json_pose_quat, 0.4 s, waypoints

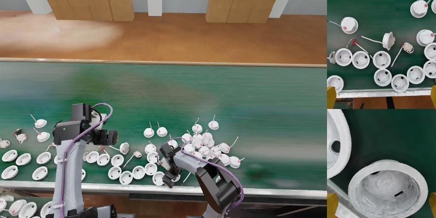R 223 -69 28, -3 -3 -100, 84 -55 -1, 93. L 281 272 315, 46 -1 -89, -2 -100 0, 93. Camera -72 -12 902, 68 2 -74, 3 -100 1
{"right": {"position": [0.223, -0.069, 0.028], "rotation": [0.006, 0.880, 0.474, -0.018], "gripper": 0.093}, "left": {"position": [0.281, 0.272, 0.315], "rotation": [0.002, 0.972, -0.010, 0.235], "gripper": 0.093}}

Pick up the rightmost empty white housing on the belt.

{"right": {"position": [0.229, -0.065, 0.027], "rotation": [0.002, 0.882, 0.471, -0.003]}}
